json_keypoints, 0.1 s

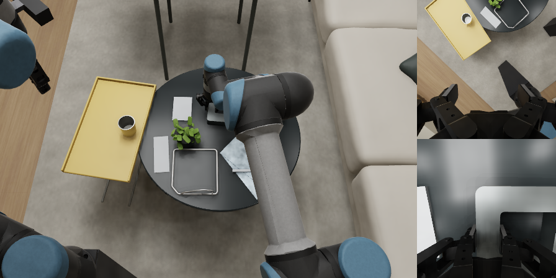R 703 -41 17, -1 1 -100, -9 -100 -1, 28. L 334 347 703, 0 2 -100, -69 -73 -1, 85. Camera -114 -2 1284, 47 -2 -88, 0 -100 2
{"right": {"points": [704.1, -41.8, 136.9, 705.3, -17.1, 17.0, 700.9, -64.8, 16.7]}, "left": {"points": [333.7, 344.9, 822.8, 298.0, 308.7, 702.1, 370.3, 384.8, 703.5]}}

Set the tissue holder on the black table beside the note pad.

{"right": {"points": [704.2, -41.7, 136.8, 706.5, -5.3, 17.0, 700.0, -76.7, 16.7]}}
